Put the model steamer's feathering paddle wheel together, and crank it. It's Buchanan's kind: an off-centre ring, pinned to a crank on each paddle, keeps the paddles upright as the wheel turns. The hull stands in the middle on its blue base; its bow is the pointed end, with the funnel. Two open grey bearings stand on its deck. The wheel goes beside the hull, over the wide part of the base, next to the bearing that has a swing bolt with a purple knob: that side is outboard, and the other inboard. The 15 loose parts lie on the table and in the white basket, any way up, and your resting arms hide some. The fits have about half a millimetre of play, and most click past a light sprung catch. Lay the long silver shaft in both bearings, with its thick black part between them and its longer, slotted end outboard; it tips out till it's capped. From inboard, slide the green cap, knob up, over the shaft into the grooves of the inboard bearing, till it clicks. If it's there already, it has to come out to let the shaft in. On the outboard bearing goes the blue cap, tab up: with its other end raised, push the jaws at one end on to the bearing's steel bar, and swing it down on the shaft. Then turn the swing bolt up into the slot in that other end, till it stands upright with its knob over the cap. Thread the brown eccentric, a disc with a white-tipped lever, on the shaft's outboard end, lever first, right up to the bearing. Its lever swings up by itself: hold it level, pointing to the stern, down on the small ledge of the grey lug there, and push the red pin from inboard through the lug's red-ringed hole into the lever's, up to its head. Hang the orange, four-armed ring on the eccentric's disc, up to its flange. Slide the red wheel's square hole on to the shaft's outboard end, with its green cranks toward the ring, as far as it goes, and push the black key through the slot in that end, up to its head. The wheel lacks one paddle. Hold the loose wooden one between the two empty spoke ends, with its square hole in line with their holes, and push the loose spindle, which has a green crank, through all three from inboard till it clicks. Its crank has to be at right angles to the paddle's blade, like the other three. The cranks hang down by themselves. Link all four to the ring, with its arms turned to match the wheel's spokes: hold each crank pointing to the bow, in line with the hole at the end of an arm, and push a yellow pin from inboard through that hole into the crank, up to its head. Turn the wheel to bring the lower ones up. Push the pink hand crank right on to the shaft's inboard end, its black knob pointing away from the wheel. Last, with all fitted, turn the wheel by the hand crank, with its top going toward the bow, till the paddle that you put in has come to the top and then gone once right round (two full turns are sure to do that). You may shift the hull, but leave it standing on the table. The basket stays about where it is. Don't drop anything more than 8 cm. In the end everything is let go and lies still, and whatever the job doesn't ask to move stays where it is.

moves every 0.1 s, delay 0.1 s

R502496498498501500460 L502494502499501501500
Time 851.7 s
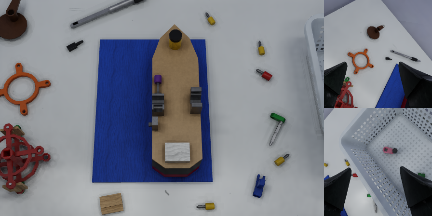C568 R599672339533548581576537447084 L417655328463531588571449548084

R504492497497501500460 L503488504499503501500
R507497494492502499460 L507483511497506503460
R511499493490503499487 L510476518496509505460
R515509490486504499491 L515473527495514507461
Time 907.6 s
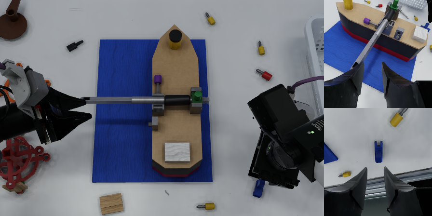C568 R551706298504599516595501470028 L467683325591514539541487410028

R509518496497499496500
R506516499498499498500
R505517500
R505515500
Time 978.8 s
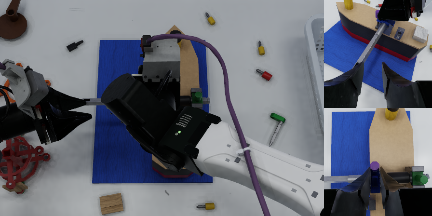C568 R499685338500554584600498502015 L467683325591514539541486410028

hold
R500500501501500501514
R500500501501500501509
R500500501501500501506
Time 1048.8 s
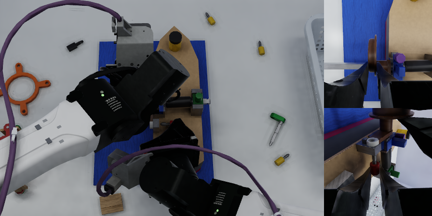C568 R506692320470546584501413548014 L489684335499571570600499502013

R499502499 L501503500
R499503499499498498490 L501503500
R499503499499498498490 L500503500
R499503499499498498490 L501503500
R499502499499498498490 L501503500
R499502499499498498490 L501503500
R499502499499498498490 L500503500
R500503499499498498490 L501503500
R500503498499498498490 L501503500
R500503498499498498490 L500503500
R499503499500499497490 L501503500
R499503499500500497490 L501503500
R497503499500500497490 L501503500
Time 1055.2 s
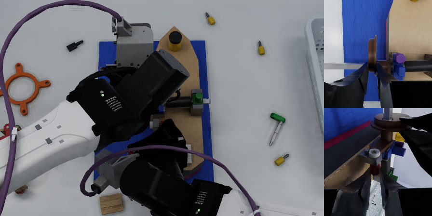C568 R502692320475547585498412548014 L489685336499571570600499502013

R488496498499494507490 L501503500
R488496498499494506490 L501503500
R488496498499494506490 L501503500
R488496498499494506490 L501503500
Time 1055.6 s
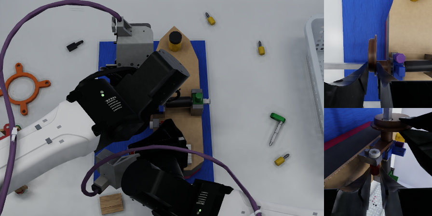C568 R501692320474547585498412548014 L489685336499571570600499502013

R488496497499494506490 L501503500
R485497496499495505490 L501503500
R483498496499495504490 L501503500
R483498496499496504490 L501503500
R484498497499496504490 L501503500
R484497497499496504490 L501503500
R484497497499496504490 L501503500
R484498497499496504490 L501503500
R484498497499496504490 L501503500
R484498497499496504490 L500503500
R484497497499496504490 L500503500
R484497497499496504490 L501503500
R484498497499496504490 L501503500
R484498497499496504490 L501503500
R484497497499496504490 L501503500
R485498497499496504490 L501503500
R484497497499496504490 L501503500
R484497497499496504490 L501503500
R484498497499496504490 L501503500
R484497497499496504490 L501503500
R484497497499496504490 L501503500
R484497497499496504490 L501503500
R484498497499496504490 L501503500
R484498497499496504490 L501503500
R485498498499496504490 L501503500
R485498498499496504490 L501503500
R485497497499496504490 L500503500
R485498497499496504490 L500501501
R485497498499496504490 L499499502500499501500
R485497497499496504490 L499500502
R485497497499496504490 L498500502
R485497497499496504490 L499499502
R485498497499496504490 L499500502
R485497497499496504490 L499499502
R485497497499496504490 L499500502
R485497498499496504490 L499499502
R485497497499496504490 L499500502
R485497497499496504490 L499500502
R485497497499496504490 L499500502
R485497497499496504490 L499500502
R485497497499496504490 L499499502
R485497497499496504490 L499500502
R483494496500495506490 L499500502
R482490495500495507490 L499500502
R482490495500495507490 L499500502
R482490495500495507490 L499500502
R482491495500495507490 L499500502
R482491495500495507490 L499500502
R483491495500495507490 L499500502
R483491495500495507490 L499500502
R483491495500495507490 L499500502
R483491495500495507490 L499500502
R483491495500495507490 L499499502
R483491495500495507490 L499500502
R483491495500495507490 L499500502
R483491495500495507490 L499500502
R483491495500495507490 L499500502
R482490494500495507490 L499500502
R482490494500495507490 L499500502
R481489493500494507490 L499500502
R481488492500494507490 L499500502
R480487491500494508490 L499500502
R479487490500493508490 L499500502
R479487491500493508490 L499500502
R479487491500493508490 L499500502
R479487491500493508490 L499500502
R479487491500493508490 L499500502
R479487491500493508490 L499499502
R479487491500493508490 L499500502
R479487491500493508490 L499500502
R479487491500493508490 L499499502
R479487491500493508490 L499500502
R479487491500493508490 L499500502
R479487491500493508490 L498500502
R479487491500493508490 L499500502
R479487491500493508490 L499500502
R500500500500500500490 L499500502
L499500502
L499500502
L499499502
L499499502500500501514
L499500502500500501507
L498499502
L493495505
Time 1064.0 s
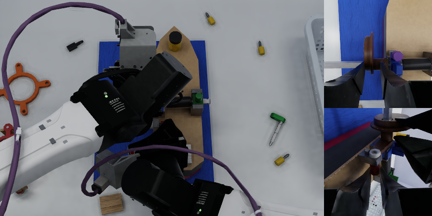C568 R501692320474547585498412548014 L491686335500572569600499501023

L494495505
L495494505
L495494505
L495495505
L494495505
L495494505
L495494505
L495494505
L495494505
L495494505
L495495505
L495495505
L495495505
L496495505
L496495504
L496495504
L496495504
L496495505
L496495505
L496495504
L497495503
L497495503
L497495504
L497495504
R495499498500498502490 L497495504
R492498497499497503490 L497495503
R490497496499496504490 L497495503
R487497495499495505490 L497495503
R484496494499494505490 L497495503
R482496493499494506490 L497495503
R481495492499493507490 L497495503
R481495492499493507490 L497495503
R481495492499493507490 L498495503
R481495492499493507490 L498495503
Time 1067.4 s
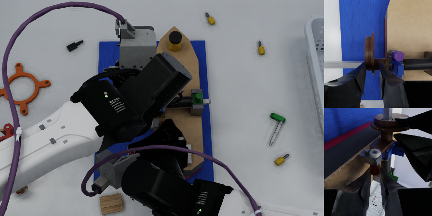C568 R501692320474547585498412548014 L490686335500572569600499501020

R481495492499493507490 L498496503
R481496492499493507490 L498495503
R481495492499493507490 L498495503
R481495492499493507490 L499495503
R481495492499493507490 L498495503
R481495492499493507490 L498495503
R481495492499493507490 L498495503
R481495492499493507490 L498495503
R481495492499493507490 L498495503
R481495492499493507490 L499496502
R500500500500500500490 L499496502
L498496502
L498496502
L498496502
R500499499 L498496502
R501499499 L499496502
R502499499 L499496502
R502498499 L499496502
R502498499 L499496502
R502498499 L498497502
R502498499 L498497502
R502498499 L499497502
R502498499 L498497502
R502498499 L498497502
R502499499 L498497502
R502499499 L499497502
R502499499 L499497502
R502499499 L499497502
R502499499 L499497502
R502499499 L499497501
R502499499 L499497501
R502499499 L499498501
R502499499 L499498501
R502499499 L499498501
R502499499 L499498501
R502498499 L499498501
R502499499 L499498501
R502499499 L499498501
R502499499 L499498501
R502499499 L499498501
R502499499
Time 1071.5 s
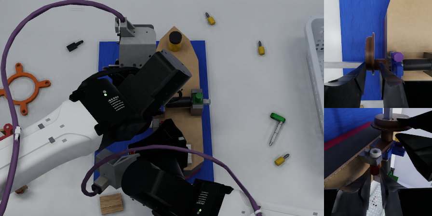C568 R501692320474547585498412548014 L490685335500572569600499501020

R502499499
R502499499
R502499499
R502499499
R500499498 L498500500500500500495
R498500497 L498500500500500500495
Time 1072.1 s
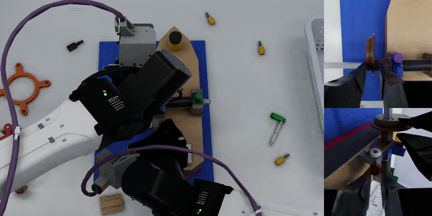C568 R501692320474547585498412548014 L490685335500572570600499501019

R498500497 L498500500500500500494
R498500497 L499500500500500500494
R498500497 L500500499500500499494
R498500497 L501500500500501499495
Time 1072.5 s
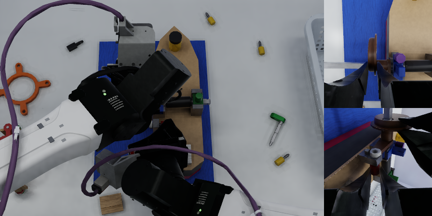C568 R501692320474547585498412548014 L490685336499572570600500502013

R498500497 L501500500500501499495
R498500497 L501501500500501499495
R498500497 L502501498500501499507
R498500497 L503501496
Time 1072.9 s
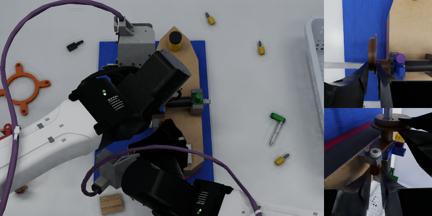C568 R501692320474547585498412548014 L490685336499572570600500502013

R498500497 L503501496
R498500497 L502501496
R498500497 L502501496
R498500497 L502501496
R498500497 L502501496
R498500497 L502501496
R498500497 L502501496
R498500497 L502501497
R498500497 L501501497
R498500497 L501501498
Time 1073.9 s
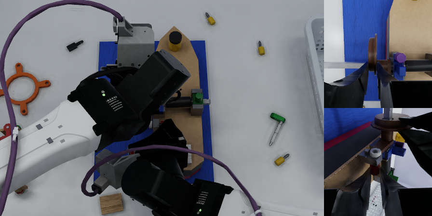C568 R501692320474547585498412548014 L489685335499571570600500502013

R498500497 L501502499
R498500497 L501502499
R498500497 L501502499
R498500497 L501502499
R498500497 L501502499
R498500497 L501502499
R498500497 L501502499
R498500497 L501501499
R498500497
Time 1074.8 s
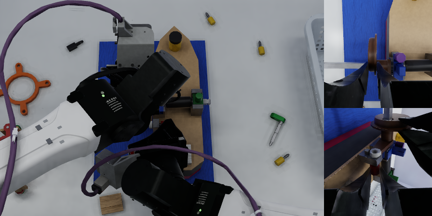C568 R501692320474547585498412548014 L489685335499571570600500502013

R498500497
R498500497500499500514
R498500497500499500506
R498500497500499500505
R510501505501504497500
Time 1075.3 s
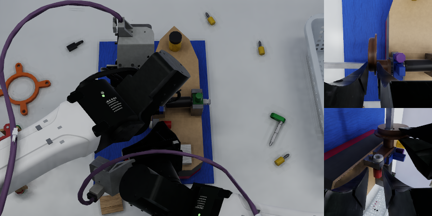C568 R495691316463546581499413549020 L490685335499571570600500501013

R521505513502509494500
R522505513502509493500
R523505513502509493500
R526503508502508493500 L502501497
R530500504502508493500 L503501496
R533500504502505494500 L503501496
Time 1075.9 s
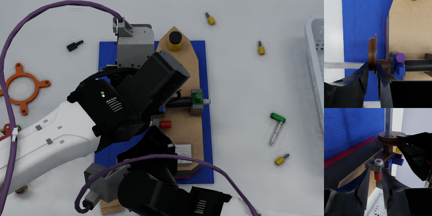C568 R494690315462546580500413549020 L490685335499571570600500501013

R536504506501503494500 L503501497
R538513506499497493500 L503502497
R536518507499493493500 L503502497
R534518510499489495500 L503502497
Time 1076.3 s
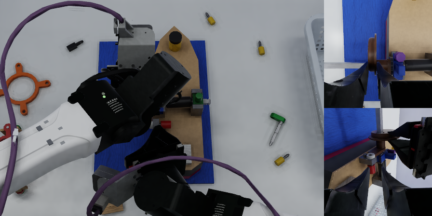C568 R498686314453544577501413550020 L490685335499571570600500501013

R530516510499486497500 L503502497
R525516510499483498500 L503502497
R522517509498482498500 L503502497
R519520508498482498480 L503502497
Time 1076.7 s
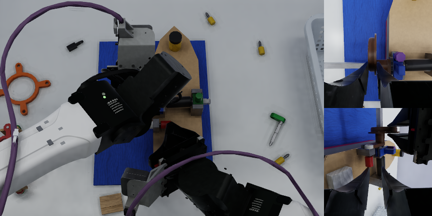C568 R503685315438540567498414550020 L490684335498571571600500502013

R517522507497481498480 L503502498
R515524505497482498488 L502502498
R514525504497483497500 L502502498
R513525502497485497500 L503502498
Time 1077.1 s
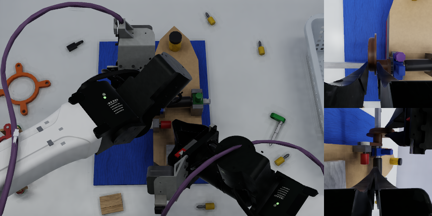C568 R504685317425537555494414550000 L490684335498571571600500502013

R513526502496487497500 L503502498
R514527502496490497500 L502502498
R514529502495492496500 L502502498
R512532502494494495500 L502502498
